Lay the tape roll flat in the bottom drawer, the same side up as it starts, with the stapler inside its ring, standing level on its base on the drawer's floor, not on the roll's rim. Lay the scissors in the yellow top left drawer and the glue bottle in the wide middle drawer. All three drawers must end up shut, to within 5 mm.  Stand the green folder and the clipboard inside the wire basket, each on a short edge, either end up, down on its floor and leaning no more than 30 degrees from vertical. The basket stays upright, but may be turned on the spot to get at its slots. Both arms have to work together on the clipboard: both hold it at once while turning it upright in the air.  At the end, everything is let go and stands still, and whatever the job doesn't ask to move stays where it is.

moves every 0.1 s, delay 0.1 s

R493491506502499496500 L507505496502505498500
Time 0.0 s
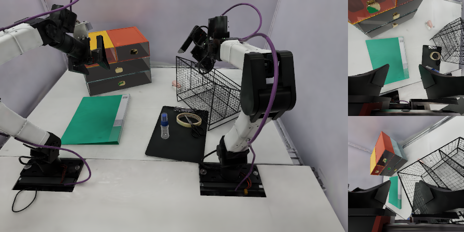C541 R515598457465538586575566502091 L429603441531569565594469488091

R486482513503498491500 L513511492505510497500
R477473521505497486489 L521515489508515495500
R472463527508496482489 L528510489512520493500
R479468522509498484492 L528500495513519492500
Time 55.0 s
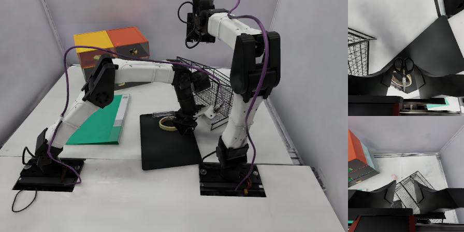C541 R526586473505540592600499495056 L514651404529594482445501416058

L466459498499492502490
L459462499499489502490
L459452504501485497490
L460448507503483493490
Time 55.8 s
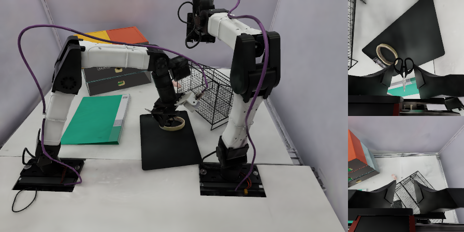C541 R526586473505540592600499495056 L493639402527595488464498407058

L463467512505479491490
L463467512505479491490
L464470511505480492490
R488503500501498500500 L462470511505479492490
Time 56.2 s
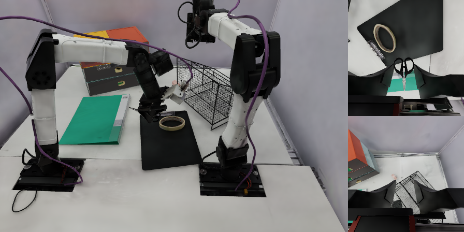C541 R526586473505540592600499495056 L481634403531595496482502402058

R475505501502497501500 L460471511504478493490
R470507501503496501500 L462474510504480494490
R465510502503497501500 L464474510504480494490
R465512504504498501500 L464476508504481494490
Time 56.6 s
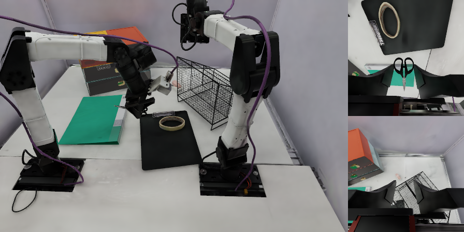C541 R518586473499538592600499501056 L470629405534594505501505400058

R461513505505499501500 L461479507503481495490
R470512505504500501500 L469481506503485495490
R471512506504500501500 L469481506503485496490
R471510506505501502500 L466482504503484497490
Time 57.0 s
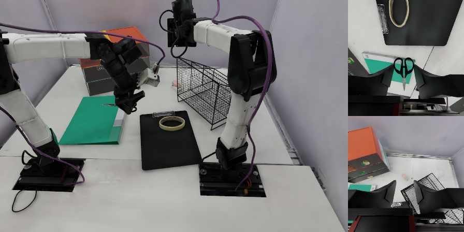C541 R506589472493535593600500508056 L461625407535593514517508402058

R464511506505500502500 L459483504502482497490
R470511505504500501500 L465483503502485497490
R469512505504500501500 L464483502502485497490
R470511506504500501500 L464484502502485498490
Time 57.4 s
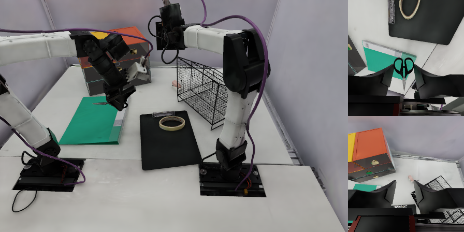C541 R494591472488531594599500513056 L453622408535592520531509405058

R463511505505499502500 L458486502502483498490
R469511505504500501500 L465486501502485498490
R469510505504500502500 L464486500502485498490
R468508506505500502500 L464486500502485498490
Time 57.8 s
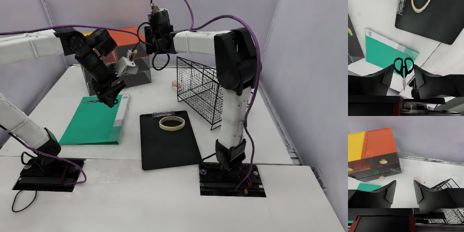C541 R482595472484528595599500517056 L444619410533591527544510411058

R462507506506499502500 L458487501502483498490
R468504505505499502500 L464488499502486498490
R467500506506499502500 L464487499502486498490
R466494507507499503500 L463488498502486499490
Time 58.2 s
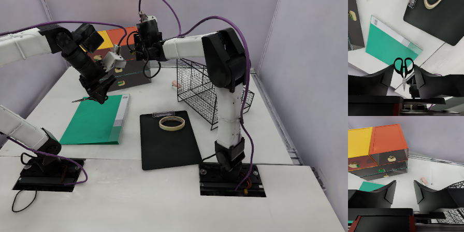C541 R471601472479526594598499522056 L435616411530590533556511418058

R460492509509499504500 L458488499502483499490
R467494507507499503500 L466489498502486499490
R466498506507498502500 L465488497502487498490
R466497507507498502500 L464488497501486498490
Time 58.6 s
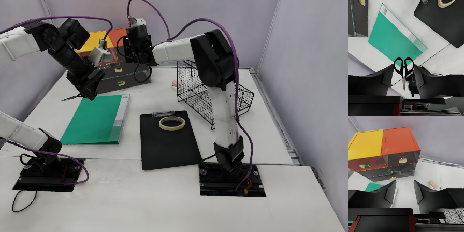C541 R459602472475521594597501526056 L426613412526589538568512427058

R460495508508498502500 L458486499502484498490
R466495506507499502500 L467487497502489498490
R465497504507498501500 L469484496503490498490
R465498505507498501500 L468482497504491498490
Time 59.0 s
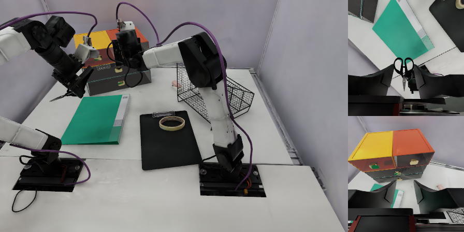C541 R448604472470517594595500531056 L414612413518589542580512441058

R459497507508498502500 L463479499505489497490
R467498506506498502500 L471479499505492497490
R466500504506498501500 L475480498505494497490
R467500505506498501500 L478481497505496497490
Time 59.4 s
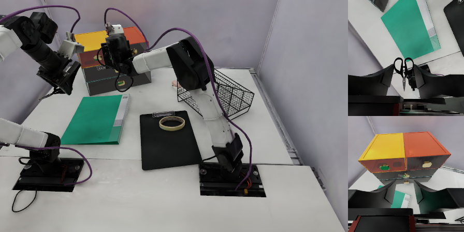C541 R436606472465512593594500535056 L403609414512588545588512455058

R463497506507498502500 L477482497505495497490
R466499504506498501500 L478482498505496498490
R472501503504498500500 L489485497505500499490
R478499503504499500500 L497487497504503499490
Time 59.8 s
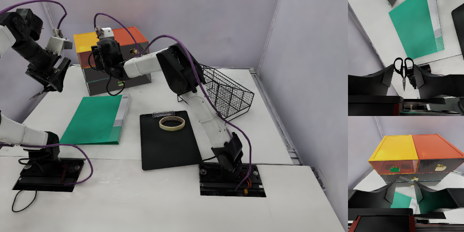C541 R425608473461507592592499539056 L396607414508588547593511464058

R483497504504500501500 L502489497504504499490
R486497504503500501500 L502489497504504498490
R487499503 L502489498505504498490
R489499503502500500500 L502488498505503498490
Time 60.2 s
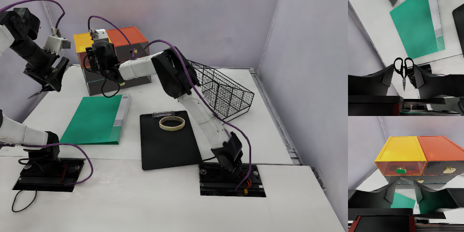C541 R419608473459505591591499541056 L395606414508588547592511463058

R490499503 L501491499504502499490
R490501502502500500500 L501493498503502499490
R490501502 L500497498
R492502501
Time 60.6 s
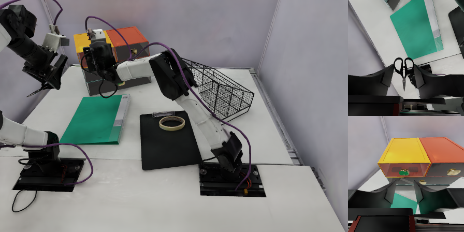C541 R417608473459503591591499541056 L396604414511586550591511461058

R495501502
R498499502
R499498503
R499498503
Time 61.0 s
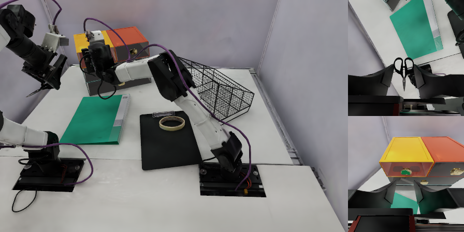C541 R415609473458503591591499542056 L396603413511586550591511461058

R499498503
R499499502
hold
hold
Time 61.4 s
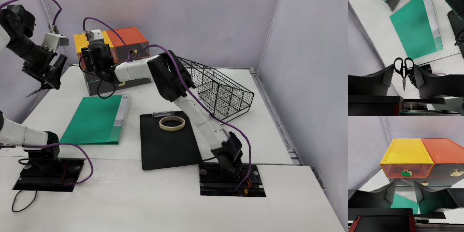C541 R415608474459502591591499542056 L396603413511586550591511461058

hold
hold
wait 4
R497500508
R495501516
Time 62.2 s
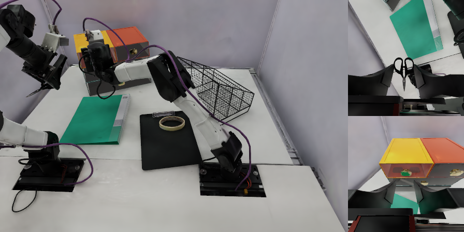C541 R415608474459502591591499541056 L396603413511586550591511461058

R494502520
R497508520499500497500
R499511518498500496500
R501510518498500496500
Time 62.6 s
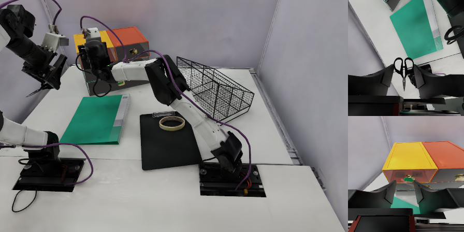C541 R411607477459499591591500541056 L396603413511586550591511461058

R502508514498499496500
R503507509498499496500
R505508508498499497500
R505507508498499498500
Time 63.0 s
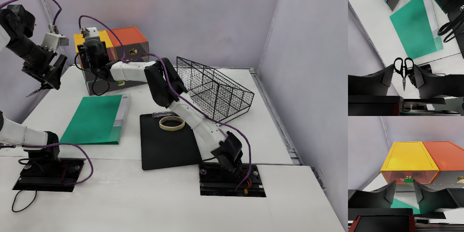C541 R410607479460500592592499540056 L396603413511586550591511461058

R505507508
R505507508
R505507508499499498460
R505507508499499498460
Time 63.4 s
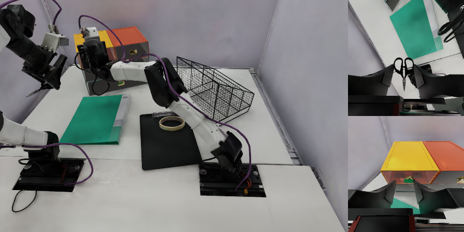C541 R410607479460501591591498541051 L396603413511586550591511461058

R504506507499499499460
R500504502499499500482
R499504500499499500489
R499503499
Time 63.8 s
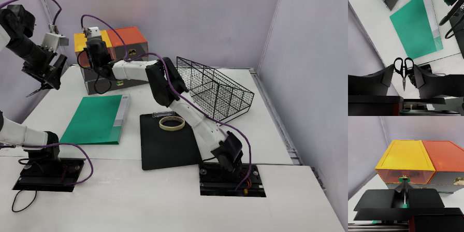C541 R411608481459502591591498541000 L396603413511586550591511461058

R499503499
R499503499
R505503486
R511504472
R517502459
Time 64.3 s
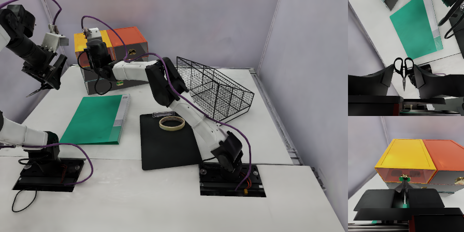C541 R412613480458505591591496542000 L396603413511586550591511461058

R519471453504501506500
R509437463509501513500
R500424475511502516500
R501432479510503515500
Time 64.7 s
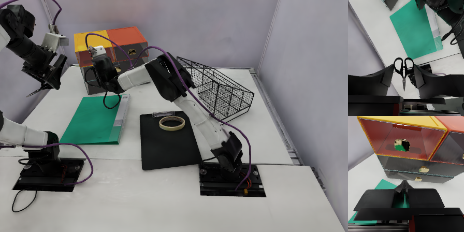C541 R418624471457514589589491544000 L396603413511586550591511461058

R512453472506504510500
R519467459504504507500
R517467455504503507500
R515459454505502510500
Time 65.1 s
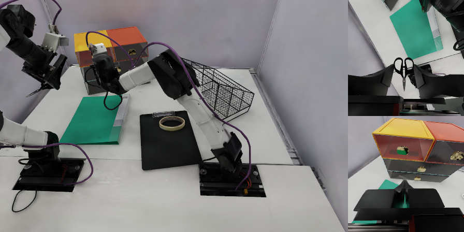C541 R421621464458511590590491543000 L396603413511586550591511461058

R515456458506503511500
R517460463505504510500
R515462470505504510500
R513466474505504509500
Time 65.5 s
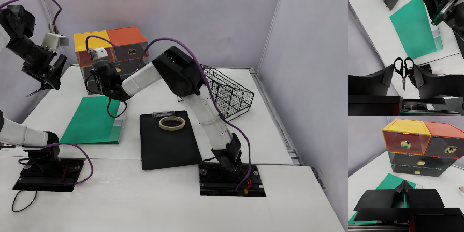C541 R424619453456509589589492544000 L396603413511586550591511461058

R512469477504504509500
R511470479504504508500
R510469481504504508500
R509468482504503508500
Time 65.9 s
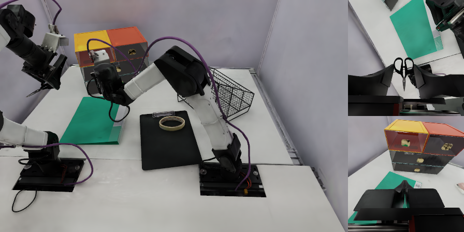C541 R426619448457508590590492544000 L396603413511586550591511461058

R509469482503503508500
R509470483503503508500
R509470482503503508500
R508471485503503508500
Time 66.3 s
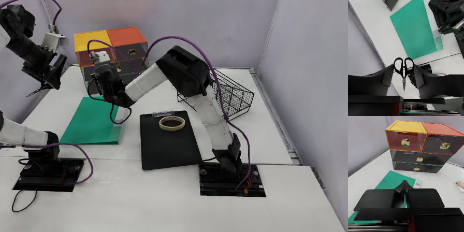C541 R428619445457508590590493544000 L396603413511586550591511461058

R507471487503503507500
R506471490503503507500
R506472491503503507500
R506472491503503507500
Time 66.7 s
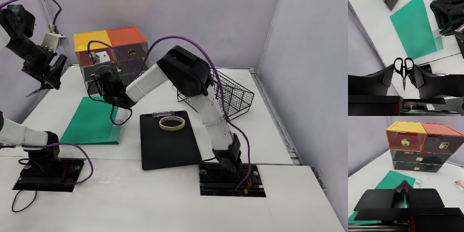C541 R428618444457507590590493543000 L396603413511586550591511461058

R506472491503503507500
R504474492503502507500
R503480495502501505500
R502492499
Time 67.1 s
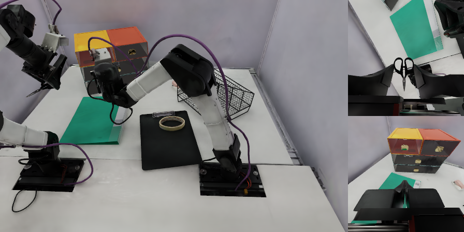C541 R429612442458503591591497542000 L396603413511586550591511461058

R501504501
R500510501
R499509501
R499508501
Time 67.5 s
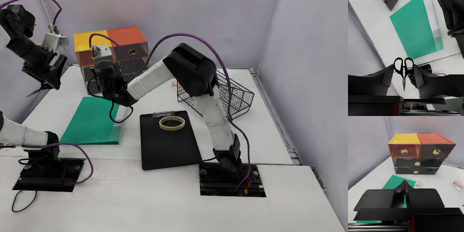C541 R430609442459501591591499541000 L396603413511586550591511461058

R499508501
R499508501
R499507501
R499507501
R499507501
R500506501
R500505501
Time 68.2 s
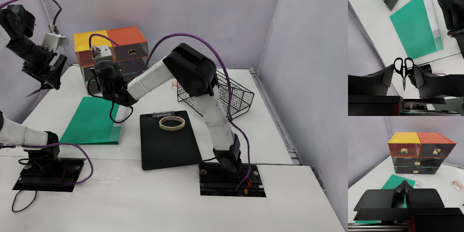C541 R430610442459501591591498541000 L396603413511586550591511461058

R500504501
R499503501
hold
hold
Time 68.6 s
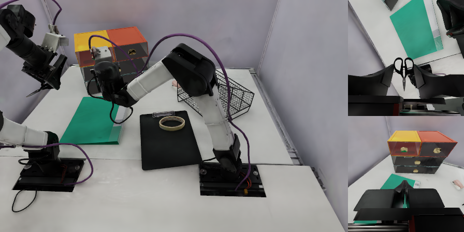C541 R430611442459502591591497541000 L396603413511586550591511461058

hold
R500497500
R500497500
R500498500
R500497500
R499498499
R499498499
R493496512502501502514
R488495524504501502513
R480493536507501504531
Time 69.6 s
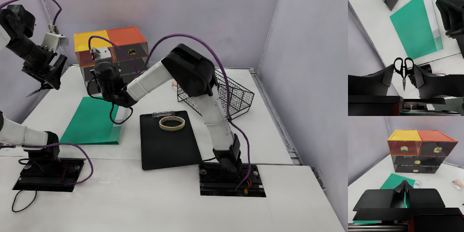C541 R429612442459503591591497541007 L396603413511586550591511461058

R478489543508501504520
R479485542509501505514
R477481540510501505521
R476479538511500505520
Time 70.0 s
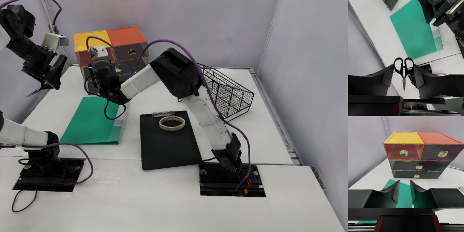C541 R423614455462498592592497538035 L396603413511586550591511461058

R476480537511500505514
R478484537509500503507
R482485536508500503507
R487486527506500502505
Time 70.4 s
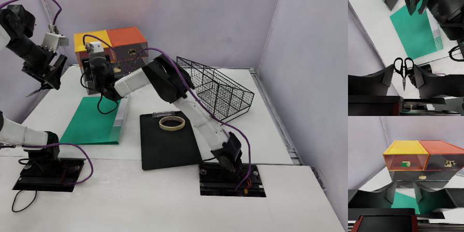C541 R416612467463489592593499537056 L396603413511586550591511461058

R489490523504499500500
R490494519
R489495519
R491499514501499497500
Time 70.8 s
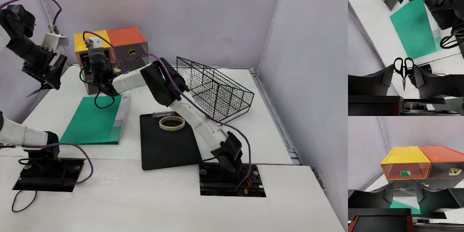C541 R413609475464484592593501537058 L396603413511586550591511461058

R493501512500499497500
R494501510500499497500
R494499510
R495497508
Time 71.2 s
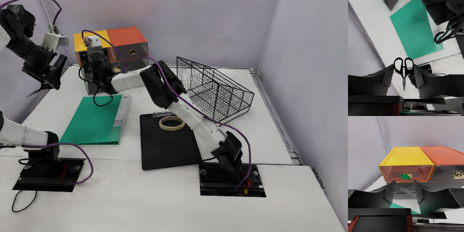C541 R411609478464485592593500537058 L396603413511586550591511461058

R496498508
R496498509
R495497509
R496498507
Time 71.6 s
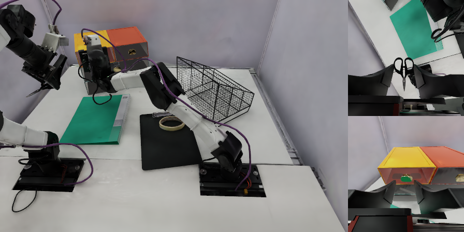C541 R410609480463485592593499537058 L396603413511586550591511461058

R497499504
R498499502
R498497501
R498496501
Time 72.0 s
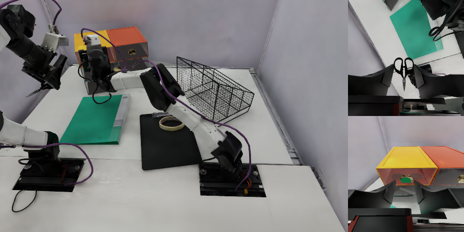C541 R409610482463486592593499537058 L396603413511586550591511461058

R498495501
R499496501
R500498501
hold
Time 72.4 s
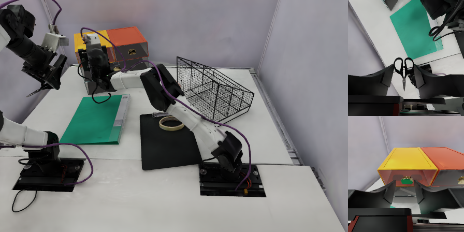C541 R409609482463485592593499538058 L396603413511586550591511461058

hold
R503499503498501498500
R506498505496501498500
R506498504496501498500
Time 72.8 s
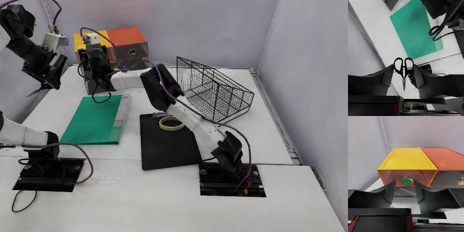C541 R409609482462486592593498538058 L396603413511586550591511461058

R505498503497501499500
R503495500
R500491498
R500489497500500503460
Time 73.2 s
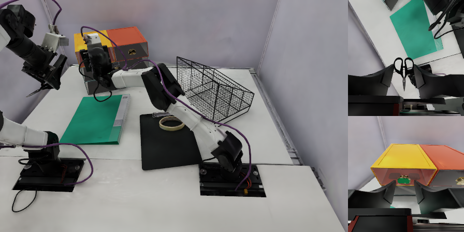C541 R410611484463490592593495537058 L396603413511586550591511461058

R500488498500500504460
R500489498500500504460
R501489499500501504466
R501489499500501504466
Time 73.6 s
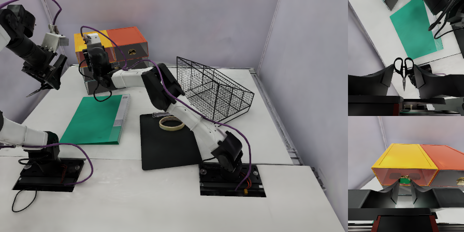C541 R410611484463490592593495537035 L396603413511586550591511461058

R502489499500501504466
R507491489500501503490
R511492477
R516493465
